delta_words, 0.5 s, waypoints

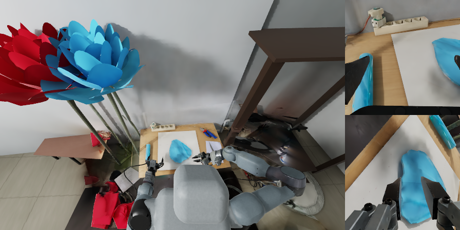R 166 1133 464, -78 61 12, -45 -69 57, 27. L -136 1108 487, 15 29 95, 99 2 -16, 101. Camera 1249, -1 77 64, 100 1 0

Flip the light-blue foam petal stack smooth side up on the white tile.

done
